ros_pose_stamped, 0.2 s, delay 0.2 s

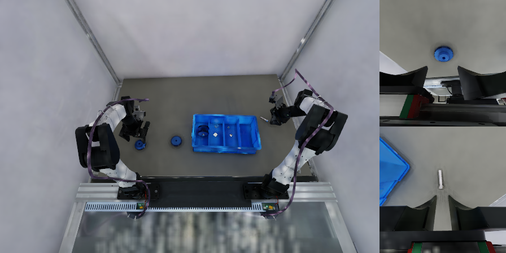R 379 -429 36, 38 40 -83, 68 -74 -4, 31. L 259 343 66, -1 0 -100, -17 -99 0, 83. Camera -103 19 855, 48 4 -87, 0 -100 -4
right_pose: {position: {x: 0.3795, y: -0.4287, z: 0.0358}, orientation: {x: -0.895, y: -0.341, z: -0.260, w: 0.124}}
right_gripper: {position: 0.0315}
left_pose: {position: {x: 0.2594, y: 0.3431, z: 0.0656}, orientation: {x: 0.996, y: -0.087, z: -0.006, w: 0.002}}
left_gripper: {position: 0.0831}

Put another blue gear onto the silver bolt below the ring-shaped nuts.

right_pose: {position: {x: 0.3919, y: -0.4173, z: 0.0369}, orientation: {x: -0.854, y: -0.359, z: -0.346, w: 0.152}}
left_gripper: {position: 0.0841}
